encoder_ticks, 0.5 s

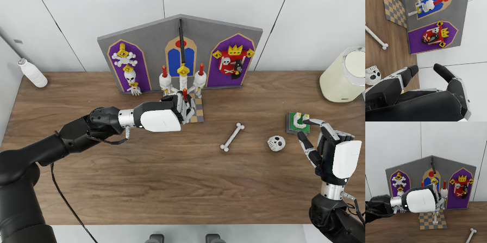R joints -1 -66 39 -30 -6 24 -64, 396 -321 248, 83 42 -37, 44 -11 89, 26, tips -9 131 178, -6 178 172, -12 129 110, -34 125 105, -51 127 109. L joints -64 43 -77 4 92 17 37, 494 -8 262, 86 -44 -26, -45 -89 -1, 8, tips 49 143 167, 46 172 161, 41 131 105, 62 128 97, 78 128 96. Camera 149 0 849, 41 0 -91, -1 -100 0
2034,1301,2486,1706,1978,2324,1320,26,-9,131,178,-6,178,172,-12,129,110,-34,125,105,-51,127,109,1314,2538,1171,2089,3095,2241,2475,8,49,143,167,46,172,161,41,131,105,62,128,97,78,128,96

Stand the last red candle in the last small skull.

2034,1301,2486,1706,1978,2324,1320,32,-9,131,178,-6,178,172,-12,129,110,-34,125,105,-51,127,109,1342,2528,1200,2099,3128,2221,2480,0,50,142,167,46,172,161,41,131,105,62,128,97,78,128,96
